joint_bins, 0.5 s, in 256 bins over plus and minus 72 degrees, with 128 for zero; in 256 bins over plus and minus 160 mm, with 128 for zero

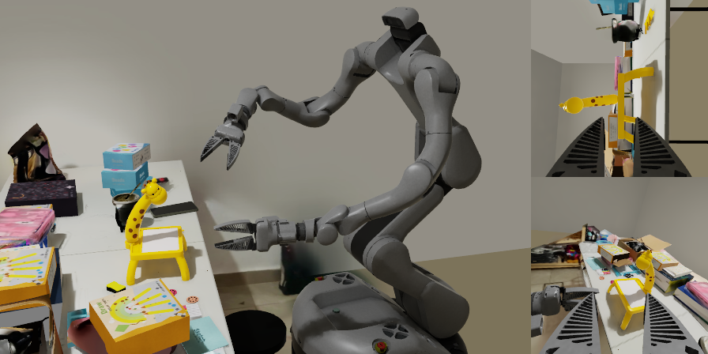R joints -39 -35 -7 -115 10 -36 48, 626 -73 272, 58 70 -41, 81 -54 23, 82. L joints 41 23 47 -72 54 20 29, 670 97 85, 98 -21 0, 0 0 -100, 50. Base. Camera 1114 1682 881, -33 -88 -34, -94 35 0

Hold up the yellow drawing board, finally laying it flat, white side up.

128 128 128 128 128 128 128 174 128 128 128 128 128 128 128 107 147 127 128
